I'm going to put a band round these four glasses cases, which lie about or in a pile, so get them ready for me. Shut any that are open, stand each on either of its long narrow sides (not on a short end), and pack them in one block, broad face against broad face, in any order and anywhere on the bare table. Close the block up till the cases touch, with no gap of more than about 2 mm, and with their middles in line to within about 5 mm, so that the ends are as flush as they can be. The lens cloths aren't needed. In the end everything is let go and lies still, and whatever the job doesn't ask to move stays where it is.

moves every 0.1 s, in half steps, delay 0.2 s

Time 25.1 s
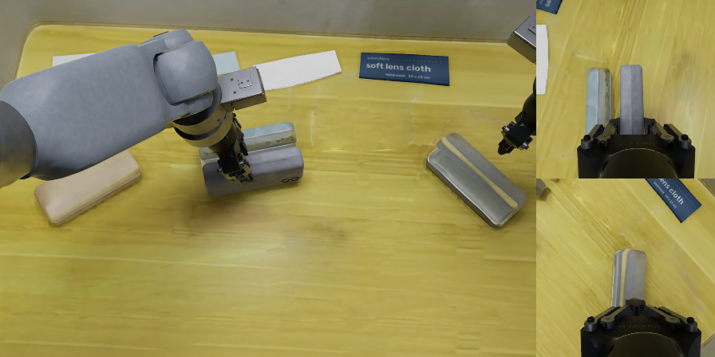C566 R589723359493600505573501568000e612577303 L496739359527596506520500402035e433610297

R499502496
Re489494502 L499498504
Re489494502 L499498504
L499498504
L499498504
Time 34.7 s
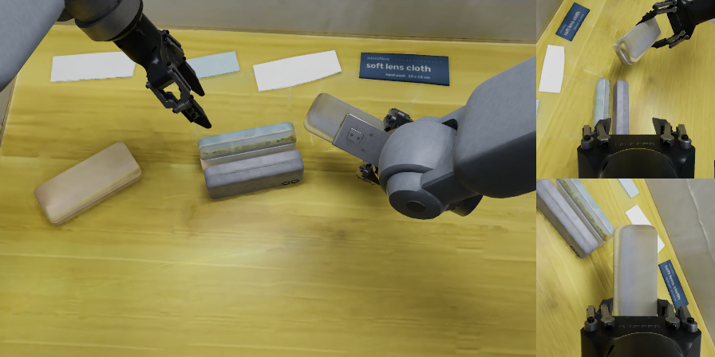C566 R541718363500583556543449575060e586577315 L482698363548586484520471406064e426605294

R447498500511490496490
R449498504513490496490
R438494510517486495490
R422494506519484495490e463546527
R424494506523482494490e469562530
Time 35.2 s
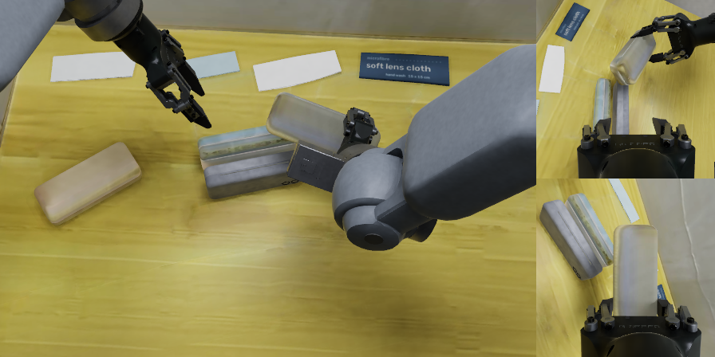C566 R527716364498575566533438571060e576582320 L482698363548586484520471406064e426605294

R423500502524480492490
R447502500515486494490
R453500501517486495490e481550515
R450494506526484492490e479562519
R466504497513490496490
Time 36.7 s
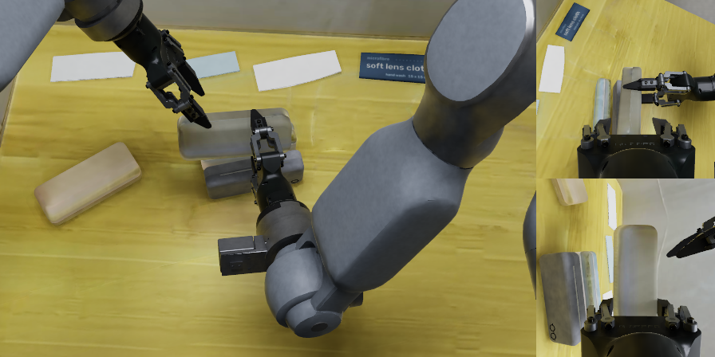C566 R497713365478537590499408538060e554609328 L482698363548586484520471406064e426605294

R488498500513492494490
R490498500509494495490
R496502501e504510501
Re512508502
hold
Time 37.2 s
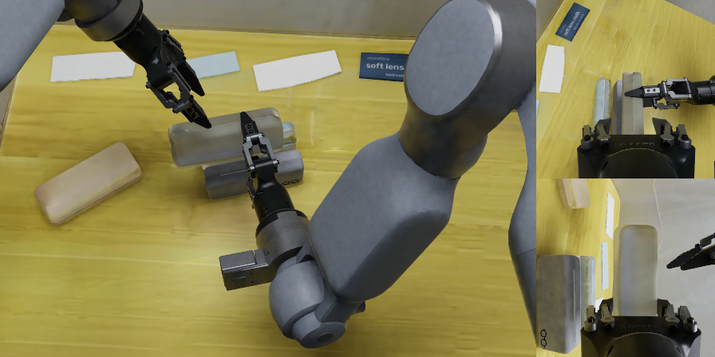C566 R494713365473530591493405530060e551613328 L482698363548586484520471406064e426605294

hold
hold
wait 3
L515526494498500502489
L528552488498500502489
L531556485498502500492
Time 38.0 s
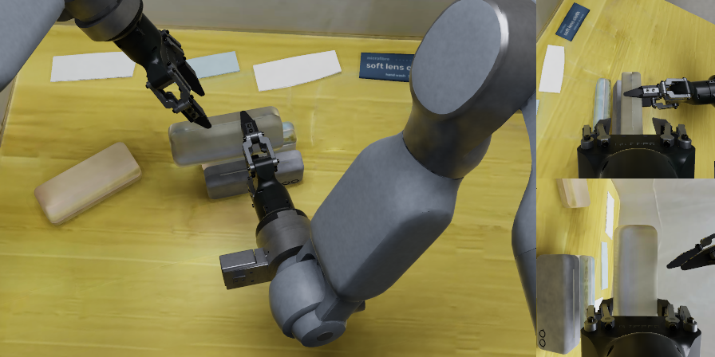C566 R494713365473530591493405529060e553614328 L483699364548586484520471406063e426605294

L516540486
L507528493
Re484492498 L505516495500500500460
Re483490495 L503506496500500500460
L500500500500500500460
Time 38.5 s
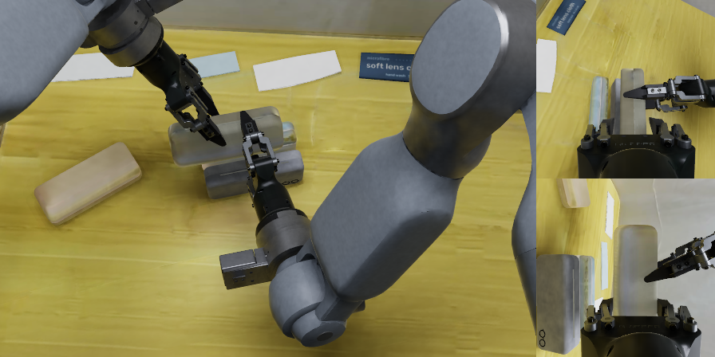C566 R494713365473530591493405529060e553614328 L487709361548586483520470407049e427610295

L498500500502500502462
L498500500502500502462
L500500500500500500462
R500500500500500500521
R500500500500500502521
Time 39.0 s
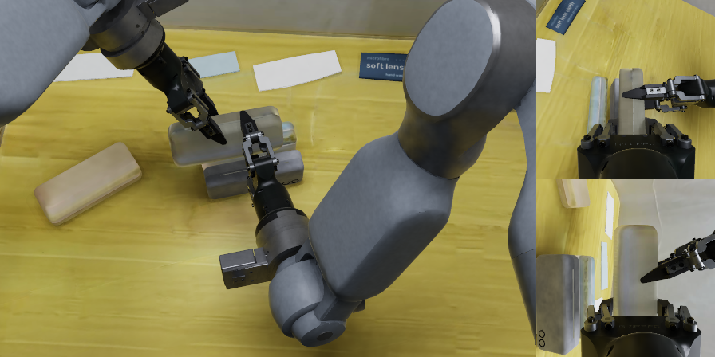C566 R494713365473530592493405529060e551613328 L487710361548586483520470407039e427610295

R502500500500500502518
R502502498500500500506
hold
hold
hold
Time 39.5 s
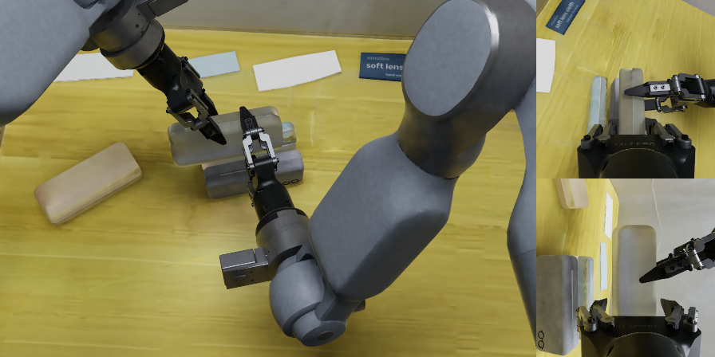C566 R494712366473530592494405529080e552611328 L487710361548586483520470407039e427610295

R521500497486498500500
R541498494474496500500
R561484499476496500500
R569482497478496501500e605432488
R567484496480498501500e600440483
R571482501480500501500 L510498487504500503490
R568478503478496501500 L520496477510500504490
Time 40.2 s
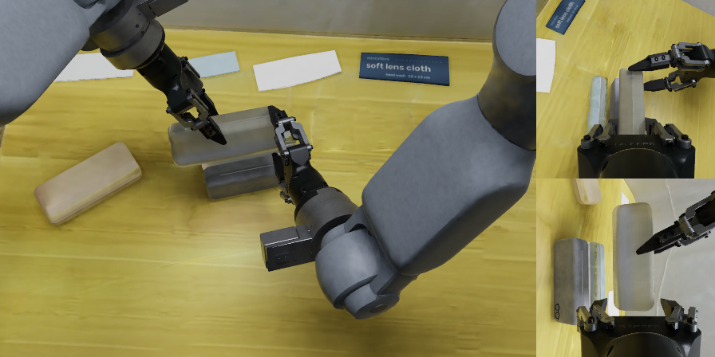C566 R508711364469549581492413549080e569595325 L487710361548586483520470407039e425609294

R572476507480498499500 L528492466510502500490
R566474508482498499500 L538506453512502500490
R560474507480498501500 L544520442516502502490
R557472511480498501500e568440442 L549522433516504502490
R552472514478498501493e564446439 L538540449516504502490
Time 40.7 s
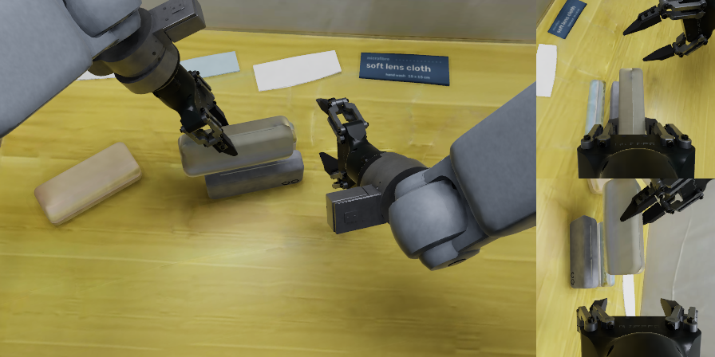C566 R522708363466564569490424565080e586578315 L492711356545589493522482404039e419605291

R554472519475498502493 L526558466516504502490
R539472520484498501495 L514552476512502502490
R539476520482498501495 L509548481508500501490
R539480512471494502500 L506550491510500502490
R531478523484498501500 L502536490e505504505
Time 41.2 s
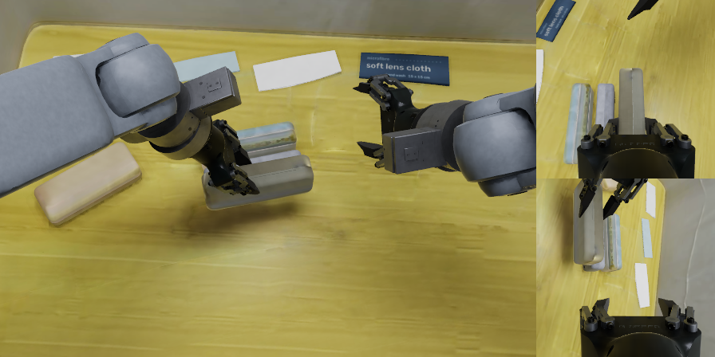C566 R534704364464577552488441580073e598566302 L499722348542591506521496402039e414607288

R525478524484500501495 L501530492e511502506
R525486508471496502495e524504490 L502530502
R523482524486498500500e523508494 L500526500
R515484523486498502500 L498524500
R513488506475496502500 L501520504
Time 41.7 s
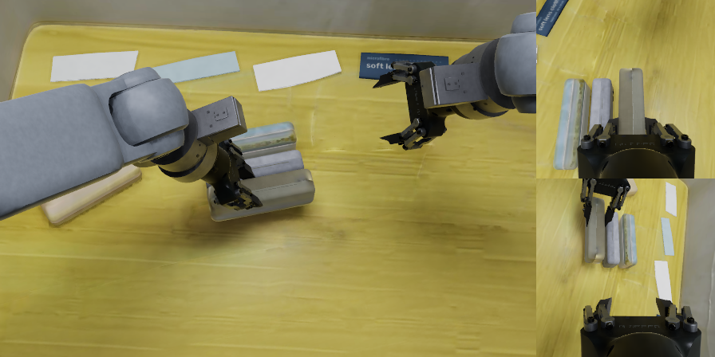C566 R541700365462587532486461591066e603564297 L499732346541591508521499402039e415610289

R515488519482498501500 L500520500
R512490516482496501500 L500516502
R511494510478496501500 L500514502
R512492516480496501500e500526524 L500516502
R506494513490498500500e504518515 L500510502
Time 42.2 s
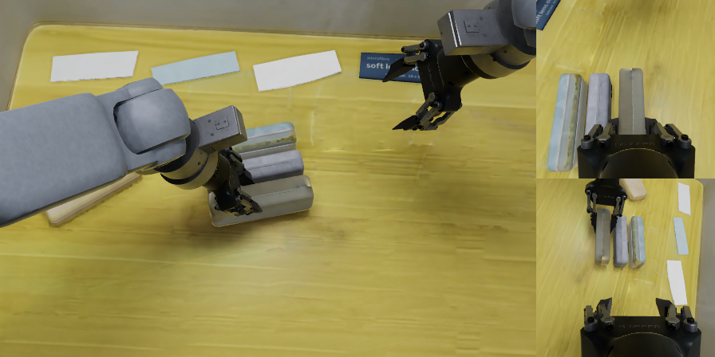C566 R544698365460591512483480596066e603566300 L499736346541591508521499402039e415613290

R504496511484498501500 L500510502
R506498501471496502500 L500512502e506500503
R508500515482498501500 L500510502e506498503
R504500515 L500504502
R499498506
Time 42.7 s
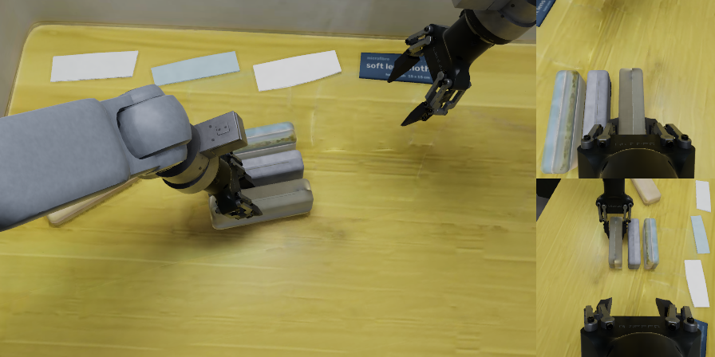C566 R547698366459591492480500598066e601572306 L499740346541591508521499402039e416615290

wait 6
L500504500
L500510498502500498490
L501512496
L497510493
R472500500496500499500 L498504498500500500514
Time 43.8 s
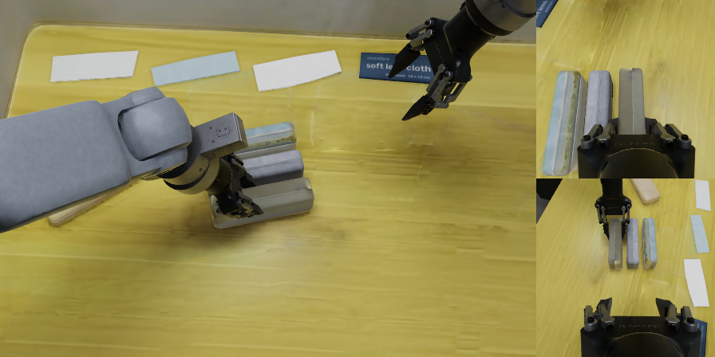C566 R546697367459591492480500598066e600574307 L500741347542590509521500402039e417615291

R441500499492498499500 L498502500500500500507
R447500500 L498502498500500500505
R451498502490500496500 L498486498
R441498501485502496500 L498470498
R449498504490498498500e470522526 L500470500
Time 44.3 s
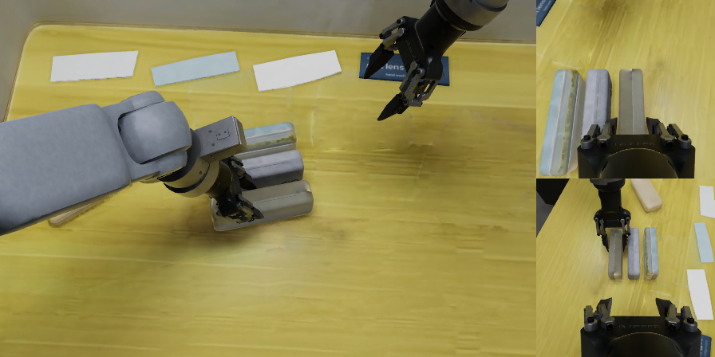C566 R537697366459590487479505598066e594575311 L499741346542590509521500402045e416615291

R451498504486498496500e469530528 L500476498
R441496503481500495500 L499476496
R444496507488500498500 L500480498
R458500508490500496500 L484464499500496502500
R457500503486500496500 L466448499497492506500
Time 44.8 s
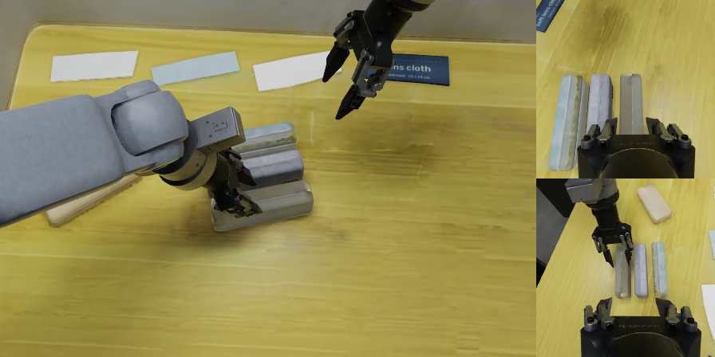C566 R522696366462589473479520596066e583581318 L499735347542590510521501402045e415611289

R455500505490500498500 L467446503497492504500
R465500507494500499500 L459464502497488506507
R469500503 L437478500496484510507e489458482
R465500503498500498500e491520509 L429480503496482510506e493452483
R478498501e501520508 L449486502497488508500
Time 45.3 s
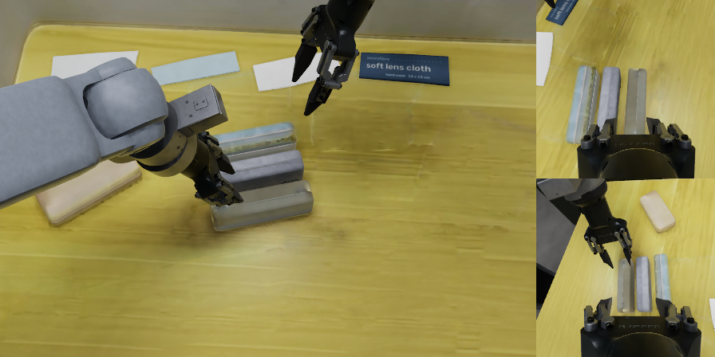C566 R512696366464587466479528594066e574587322 L490725347537592511530500405048e411604285

R478498501 L449494502497488508509
R479500503 L437496502496482510509
R476502500 L422496504496478512506e502464488
R482500499 L451496500497486508500e517460497
R484500501e501514504 L449500504497492508509
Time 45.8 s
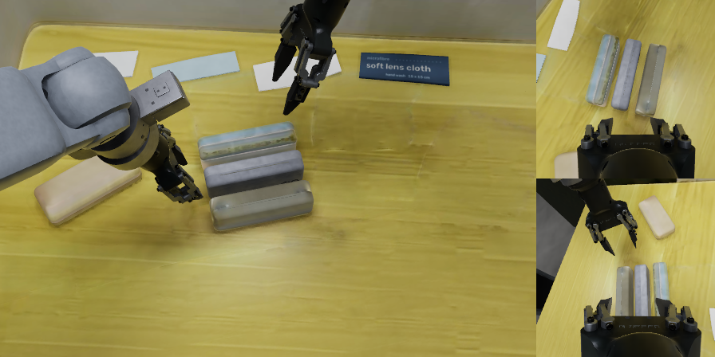C566 R506695366465587465479529593066e572590324 L474723348528595513544499410059e408597281

R481502503e503516507 L437502504497490508509
R478500501 L420502508497486508507
R488502502 L444500505499490506500e514472498
R488502500 L446504506499494504509e518470501
R486502500 L436504506500500502509
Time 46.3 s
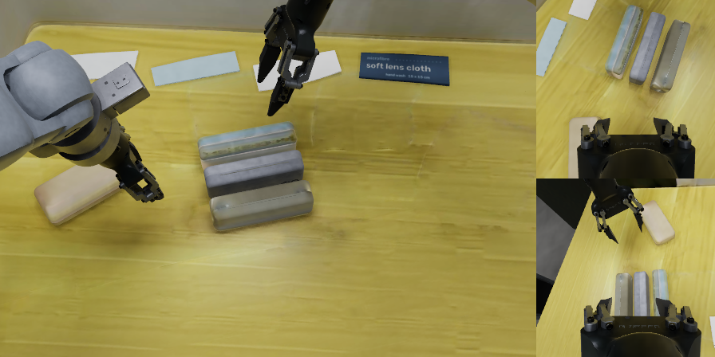C566 R501696366465587465479529593066e571592324 L459723349521597513554500416068e408592279

R484502499 L420508506500498502506
R489502502e503514505 L444504505
R488502502e505516505 L451506504500498500509
R484502499 L439510504500500500509e496500497
R488502500 L437512504500498502507e498500498
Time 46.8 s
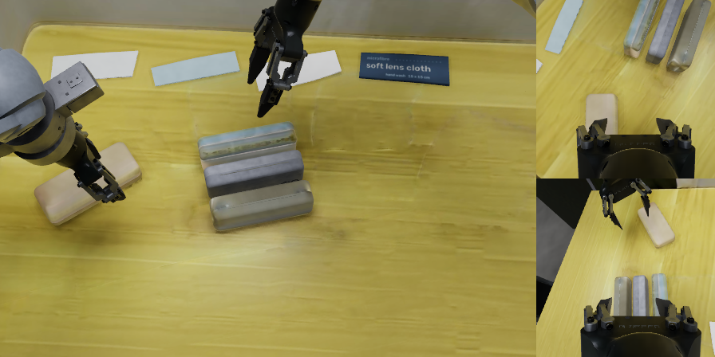C566 R497696366465587465479529593066e569593325 L445724350520597513554500416078e408589278

R488502500 L443510505500498502511
R486502500 L446508506500500500509
R490502500 L456510499500498500506
R492504501e505514505 L465510501500500500510
R492504501e507516505 L467510503500500500509
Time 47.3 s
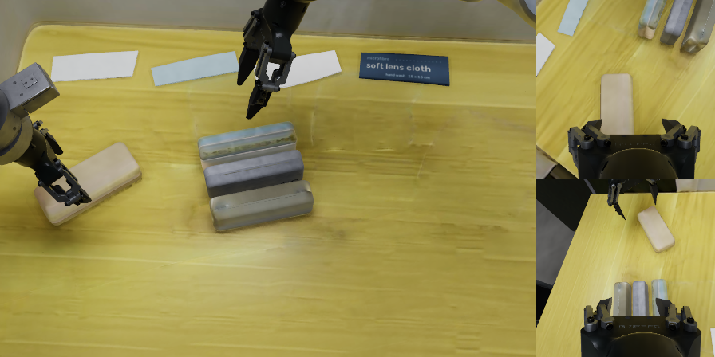C566 R494696365465587465479529593066e568595325 L431727351519597513555501416092e406590277

R492502499 L469510501500498502507
R496502501 L476508500
R495502503 L478508499
R496502501 L478508499
L482508499
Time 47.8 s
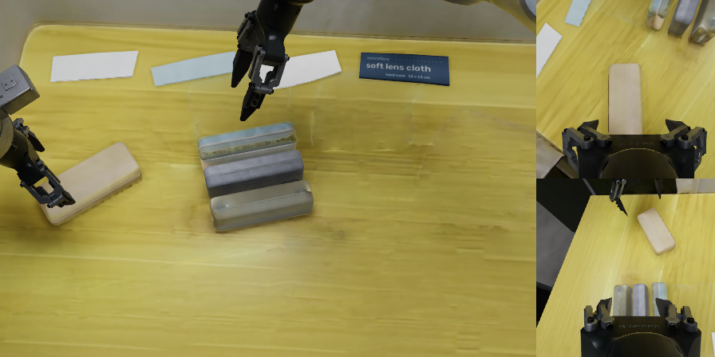C566 R492697365465587465479530593066e569597326 L425729352519597514555501416101e405592277

L484508499
Re508512503 L482508497
Re508512503 L488506496
L490506496
L488510498
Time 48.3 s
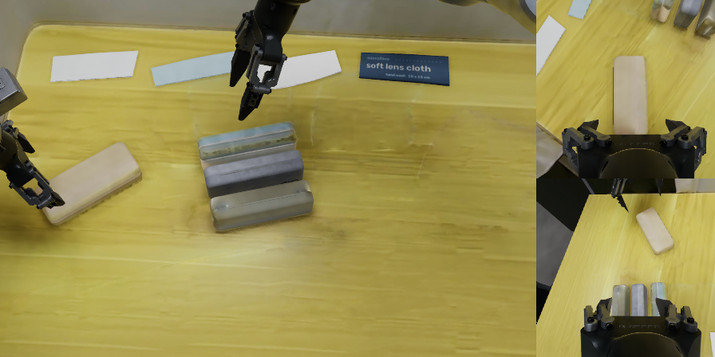C566 R492697365465587465479529593066e569597326 L421730352518597514555501417101e404594277

L490510498
L494506497
L496502497
hold
L498500498
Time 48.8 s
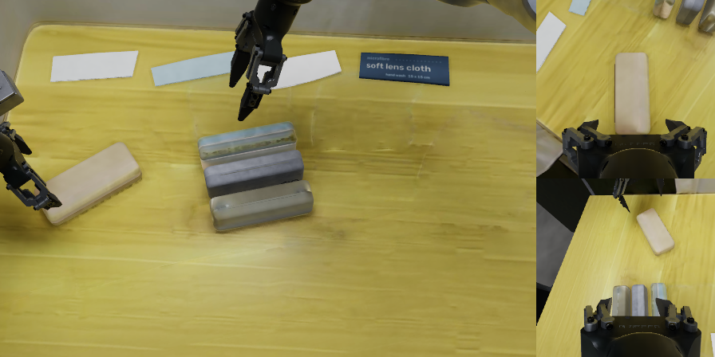C566 R492697365465587465479529593066e569598326 L420731353518597514555501417101e404595277

L499502496
L498502498e492506497
hold
hold
hold
hold
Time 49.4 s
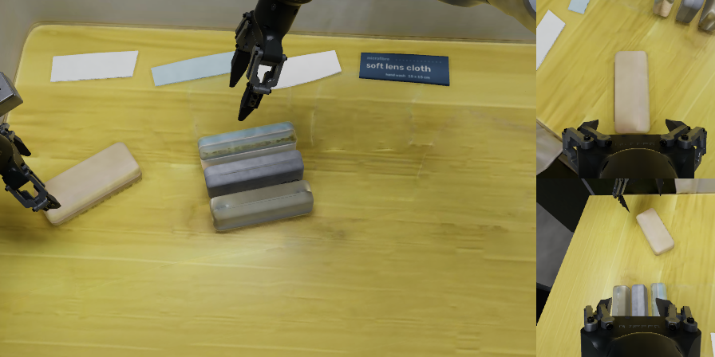C566 R492697365465587465479529593066e569598326 L419732352518597513555501417101e403596277

L513524508
L526550514498500500500
L525548510
L513548510500500500486
L506560511502500500486
L508554503500500500489
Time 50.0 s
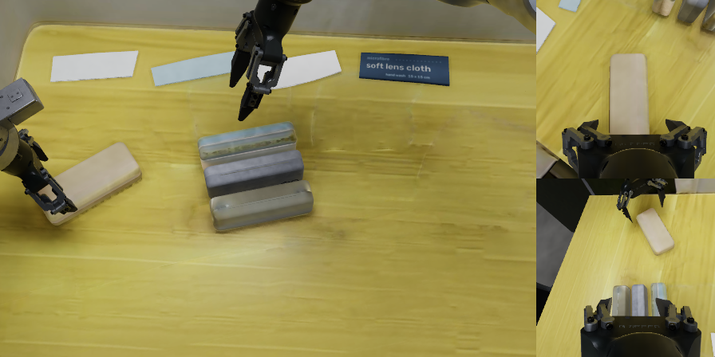C566 R492697365465587465479529593066e569598326 L423740354519597512555500417099e406602281

L504534503e497534506
L501524508e496528501
Re506510503 L498516502500500500460
Re506510503 L496506501500500502460
L497500504500500500460
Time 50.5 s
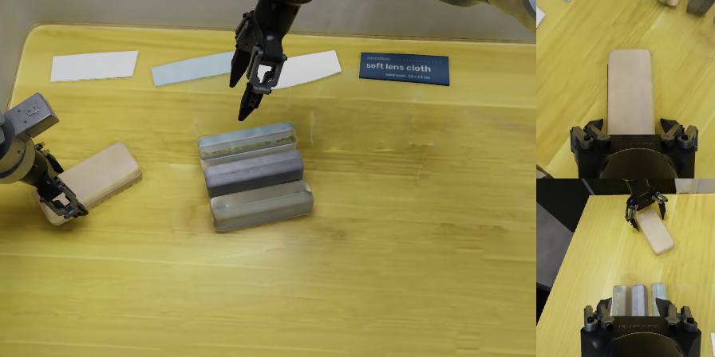C566 R492697365465587465479529593066e569598326 L425750355519597512555500417082e407610283

L500500502500500500460
L500500500500500500460
L500500500500502500460
R500500502498502500500 L502478500510504504490
L504454501517504507490
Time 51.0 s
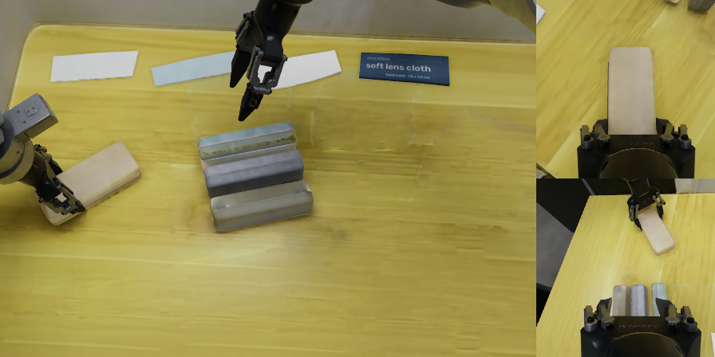C566 R492697365465587465479529593066e570599327 L424751355519597512555500417068e406610283

L515436496517504507490
L524434492515506506490
L528432492515508504490e470454457
L535438493515506506490e472462457
L549442496517506507490
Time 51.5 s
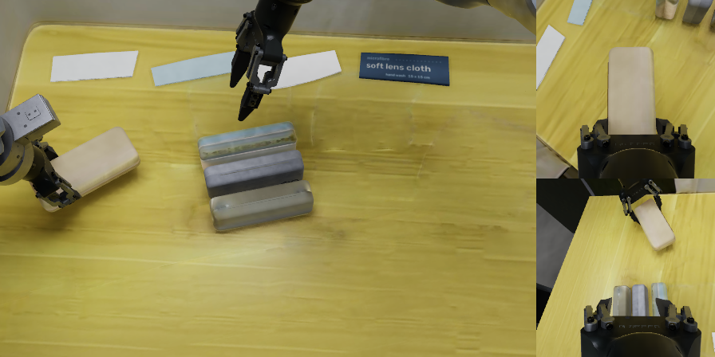C566 R492697365464586465480530593066e570599327 L426737356513596526551516416068e402598276

L559442495517508505490
L538464492510504502490
L543474495512504504490
L555472501519506507490
L575464498521508507490
